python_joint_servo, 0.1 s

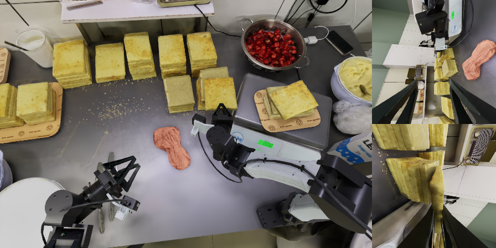R joints 36 96 42 31 57 -75, 399 -222 148, 90 -38 -22, 23 -1 97, 14. L joints -21 70 29 34 45 88, 282 107 222, 41 -91 -9, -14 4 -99, 60. Camera 142 4 798, 34 -13 -93, -31 -95 1
right.servo_j([0.636, 1.676, 0.728, 0.540, 0.992, -1.303])
right.gripper.move(0.014)
left.servo_j([-0.361, 1.222, 0.503, 0.590, 0.779, 1.544])
left.gripper.move(0.060)

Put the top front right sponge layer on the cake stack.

right.servo_j([0.674, 1.537, 0.840, 0.283, 1.094, -1.243])
right.gripper.move(0.009)
